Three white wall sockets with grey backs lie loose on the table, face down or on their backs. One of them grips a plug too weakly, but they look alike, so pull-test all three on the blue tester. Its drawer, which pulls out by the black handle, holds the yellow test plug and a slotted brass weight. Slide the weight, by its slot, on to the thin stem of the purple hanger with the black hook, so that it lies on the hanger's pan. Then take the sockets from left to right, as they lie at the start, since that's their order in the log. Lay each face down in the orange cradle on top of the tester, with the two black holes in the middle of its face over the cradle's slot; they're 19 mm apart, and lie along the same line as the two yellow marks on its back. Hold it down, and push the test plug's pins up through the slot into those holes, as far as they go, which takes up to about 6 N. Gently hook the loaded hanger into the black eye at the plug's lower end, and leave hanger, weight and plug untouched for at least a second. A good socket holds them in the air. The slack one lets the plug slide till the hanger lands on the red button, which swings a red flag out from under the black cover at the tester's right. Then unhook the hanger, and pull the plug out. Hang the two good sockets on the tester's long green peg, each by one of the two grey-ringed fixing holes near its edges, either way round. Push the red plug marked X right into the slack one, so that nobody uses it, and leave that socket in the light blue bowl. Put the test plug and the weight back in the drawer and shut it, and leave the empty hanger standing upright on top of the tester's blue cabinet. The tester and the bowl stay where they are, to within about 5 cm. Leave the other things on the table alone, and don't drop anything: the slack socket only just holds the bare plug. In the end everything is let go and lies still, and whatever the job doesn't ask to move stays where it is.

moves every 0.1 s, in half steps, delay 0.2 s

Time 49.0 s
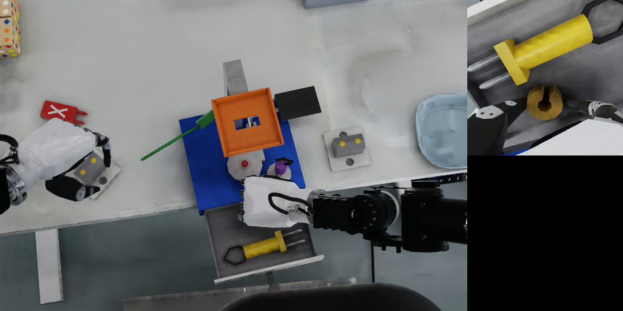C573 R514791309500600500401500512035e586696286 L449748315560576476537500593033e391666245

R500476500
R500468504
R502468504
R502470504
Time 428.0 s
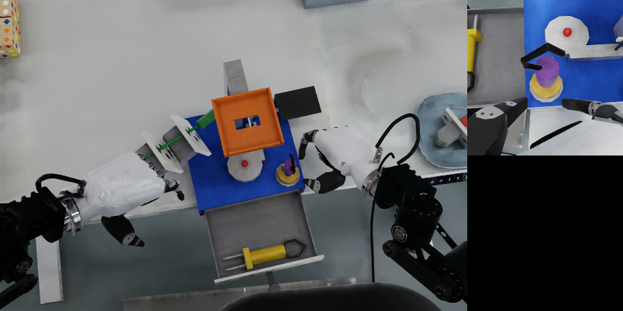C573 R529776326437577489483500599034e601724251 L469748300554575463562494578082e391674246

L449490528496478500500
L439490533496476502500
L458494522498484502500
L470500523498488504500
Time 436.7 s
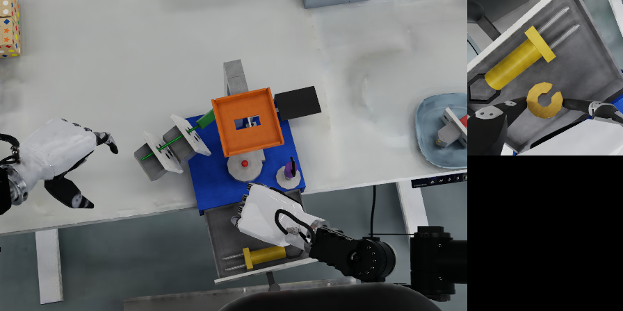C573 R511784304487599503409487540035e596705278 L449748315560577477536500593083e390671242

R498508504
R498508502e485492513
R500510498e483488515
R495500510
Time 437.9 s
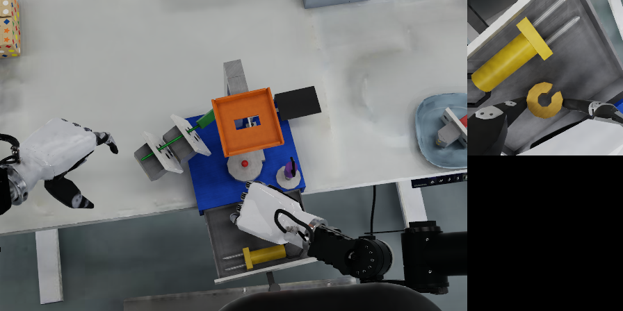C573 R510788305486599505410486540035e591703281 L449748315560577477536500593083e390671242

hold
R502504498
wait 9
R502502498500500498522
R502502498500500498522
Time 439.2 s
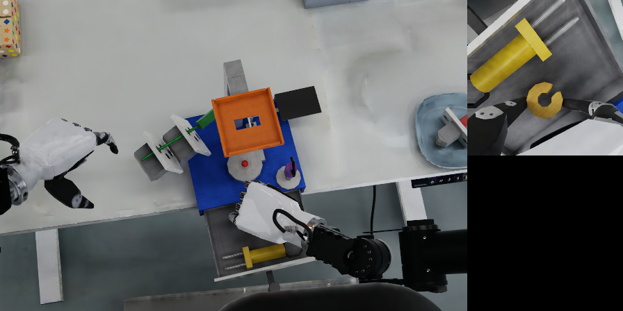C573 R510788305487599505410486540035e590702282 L449748315560577477536500593083e390671242

R502502498500500498513
hold
hold
hold
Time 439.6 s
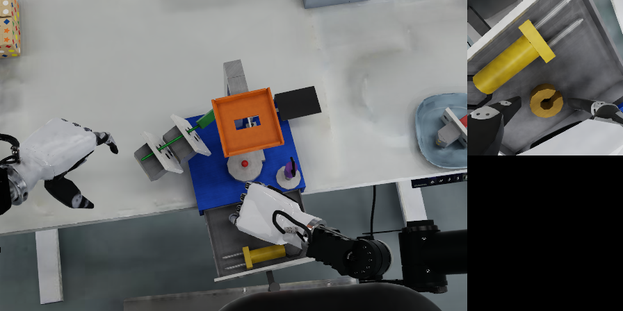C573 R510789305488599505409487540046e590702282 L449748315560577477536500593083e390671242

hold
R500488500
R498476496
R500470498
R502472498
R505476490498498500500
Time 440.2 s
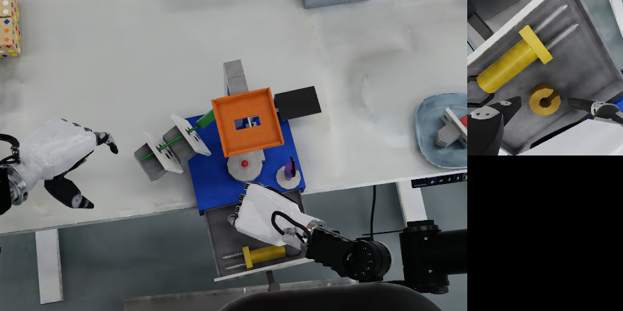C573 R510786304488599505409487540046e591701283 L449748315560577477536500593083e390671242

R508480483494498499500
R510484481492498497500
R508484481494496497500
R508482479494496497500
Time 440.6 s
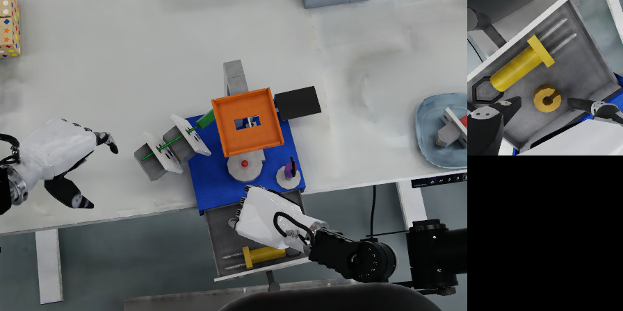C573 R511781300488599501409489539046e593697283 L449748315560577477536500593083e390671242

R508484479494496497500
R505490488
R507494487496500498500
R508498479494502497500
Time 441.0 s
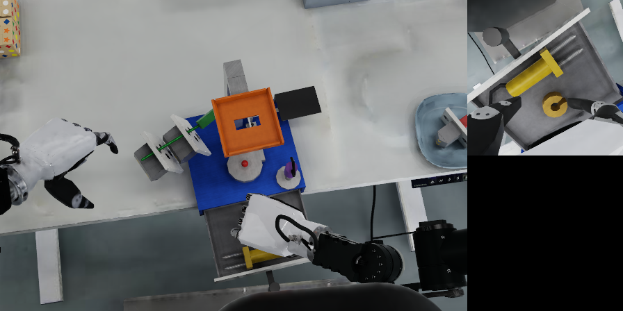C573 R511778296489599497408491537046e595695283 L449748315560577477536500593083e390671242

R508496475494502497500
R509498471492500497500
R511498471492500497500
R510498473492500495500e515508489
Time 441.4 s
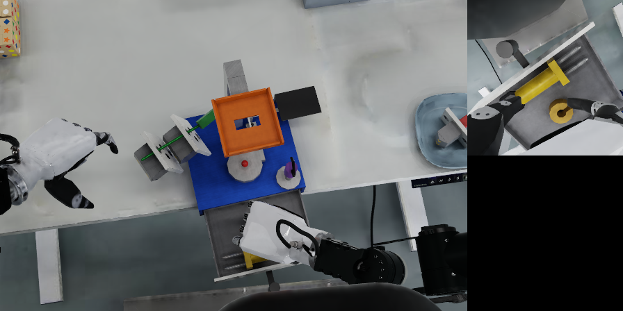C573 R512777292491599493408494538046e596694283 L449748315560577477536500593083e390671242

R508500475494502495500e515512487
R508504479
R508504483496500500489
R508506483496500500489
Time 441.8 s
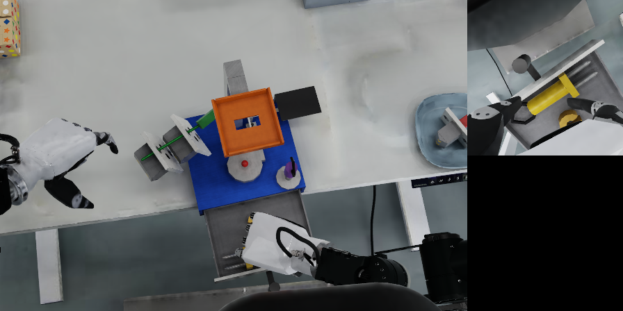C573 R514777286493599489408498539046e598695282 L449748315560577477536500593083e390671242

R508508481496498500495
R506506482
R507504485e511512489
R505504486e511512487
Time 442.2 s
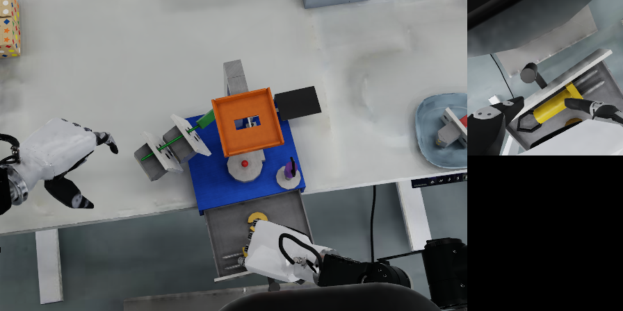C573 R515777284493599487408499538041e599696281 L449748315560577477536500593083e390671242

R507508485
R505506488496500500500
R507506489
R507504491
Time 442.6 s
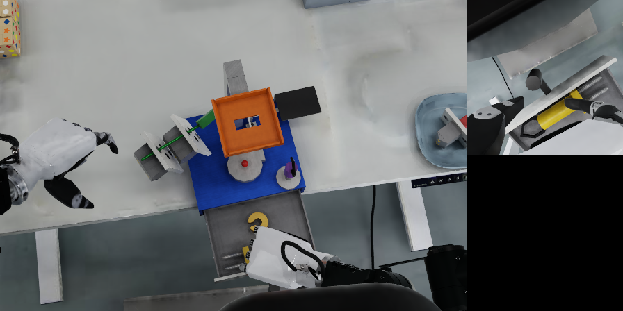C573 R515778281493599487407499538041e600697279 L449748315560577477536500593083e390671242

R505504490
R503504490
R505504488
R505504488498498500500
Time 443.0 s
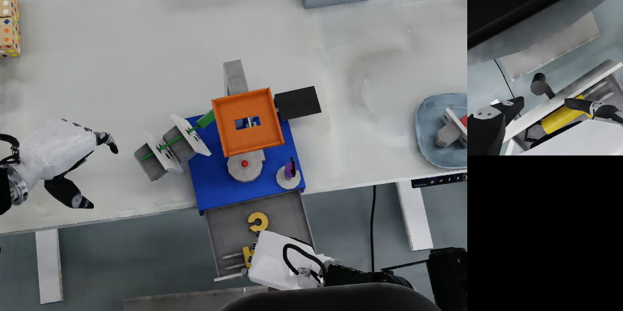C573 R516778280493599486407499538041e601698279 L449748315560577477536500593083e390671242

R505504490
R505504490
R505504488
R503504490498500500500
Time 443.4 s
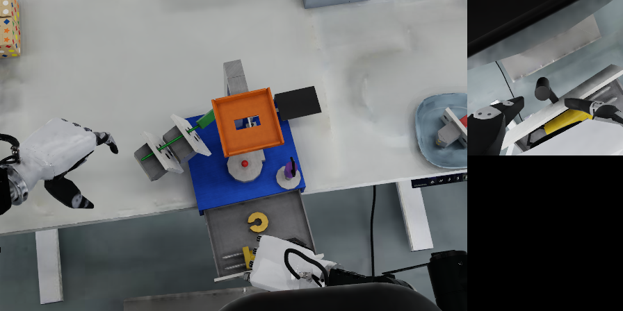C573 R517779278493599485407499537041e601698279 L449748315560577477536500593083e390671242

R503502494
R502502496e507506493
Re507506493
R504504496
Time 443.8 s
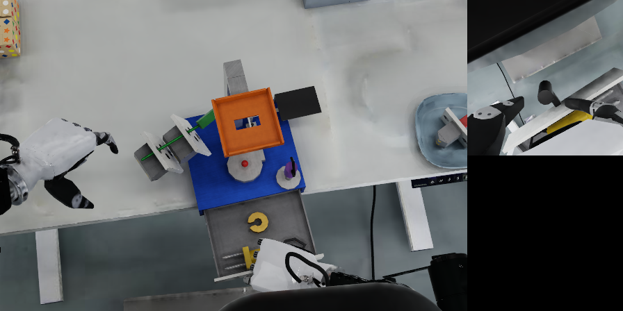C573 R517779277493599485407499537041e601698278 L449748315560577477536500593083e390671242

R502502498
hold
hold
R500512500
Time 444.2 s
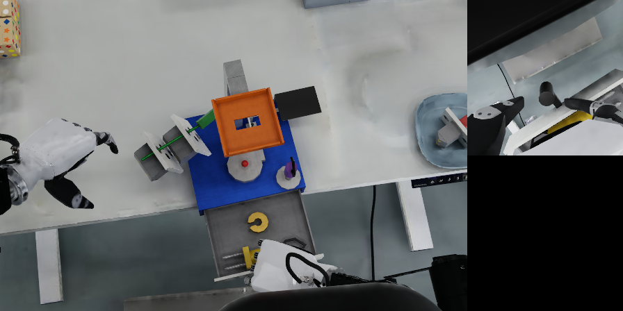C573 R517779276494599484407500537041e602699277 L449748315560577477536500593083e390671242

R500524500
R500526498
R498526496
R498528496
R498524496
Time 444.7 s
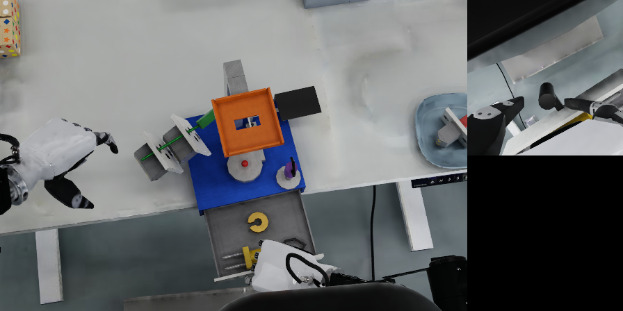C573 R517783277494599485407500537041e601701277 L449748315560577477536500593083e390671242

R498512498
R498504498
R498500498498500500468
R498500498498500500468
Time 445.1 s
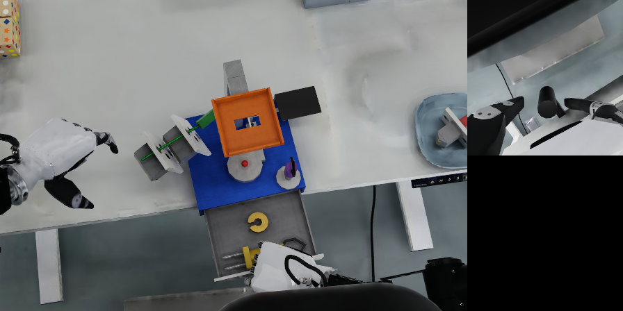C573 R517787277494599485407500537041e600703276 L449748315560577477536500593083e390671242

R498500500500500500492
R500500500500500500493
R500500500500500500493
hold
R497500512
R494500524
R493500530
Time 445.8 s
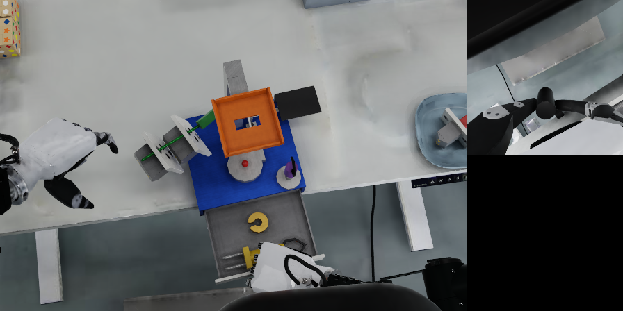C573 R517787277494598484407500537017e599703277 L449748315560577477536500593083e390671242

R493500530
R493500530
R494500520
R494500520e487488515
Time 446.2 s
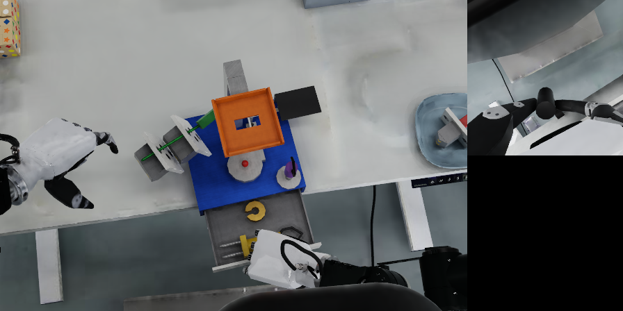C573 R516787283494598484407500537017e598702278 L449748315560577477536500593083e390671242

R494500526e485488515
R493500530
R493500530
R493500530
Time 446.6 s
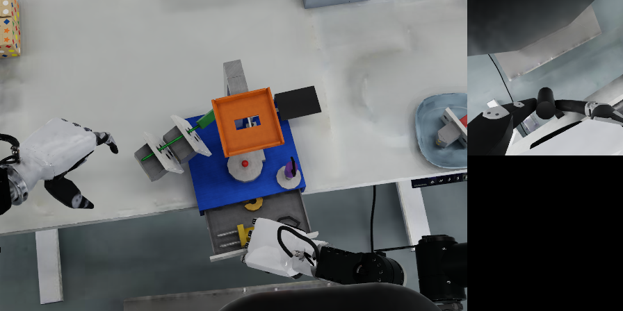C573 R515787287493598484407500538017e596700280 L449748315560577477536500593083e390671242

R496500520
R496500520
R494500524
R494500526
